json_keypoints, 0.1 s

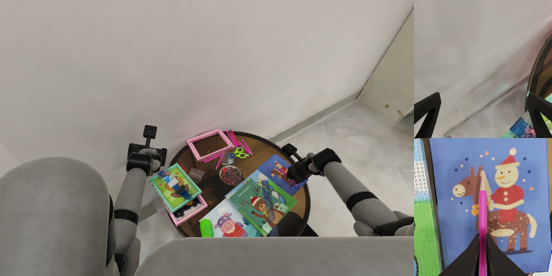R 530 -280 39, 30 23 -93, 55 -83 -3, 6. L 587 286 123, 73 15 -66, -1 -97 -23, 89. Base. Camera 63 59 749, 69 0 -72, 0 -100 0
{"right": {"points": [494.7, -307.4, 150.7, 523.0, -269.3, 39.7, 537.3, -290.9, 39.0]}, "left": {"points": [498.8, 268.0, 202.3, 586.3, 233.2, 110.0, 587.1, 339.4, 135.2]}, "base": [0.0, 0.0, 0.000]}

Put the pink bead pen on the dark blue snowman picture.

{"right": {"points": [495.4, -305.2, 143.6, 525.7, -270.6, 32.3, 536.6, -287.3, 31.8]}, "left": {"points": [498.8, 267.6, 202.2, 586.4, 233.0, 110.0, 587.0, 339.1, 135.3]}, "base": [-0.1, 0.0, 0.000]}
